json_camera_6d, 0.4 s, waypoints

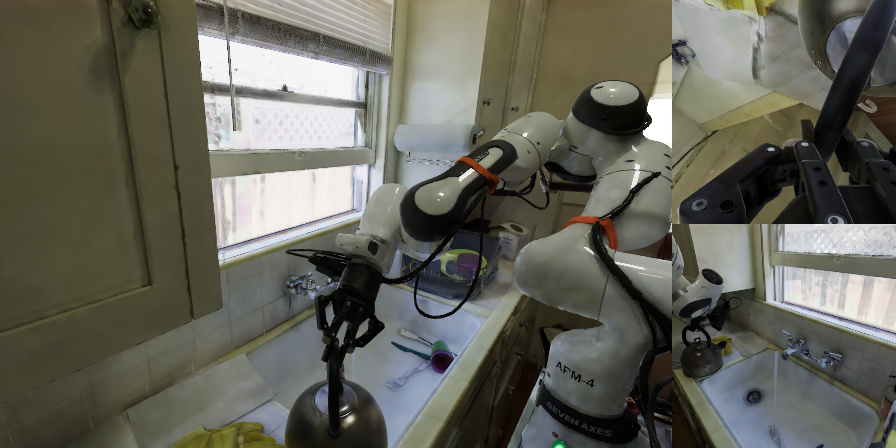R -5 225 550, -37 85 -38, 89 43 11, 21. Camera 614, 1 -96 -28
{"arm": {"position": [-0.005, 0.225, 0.550], "rotation": [-0.256, 0.297, 0.920, 0.894, 0.434, 0.109], "gripper": 0.021}}

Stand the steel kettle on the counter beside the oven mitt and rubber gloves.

{"arm": {"position": [-0.002, 0.227, 0.552], "rotation": [-0.256, 0.297, 0.920, 0.898, 0.425, 0.113], "gripper": 0.000}}
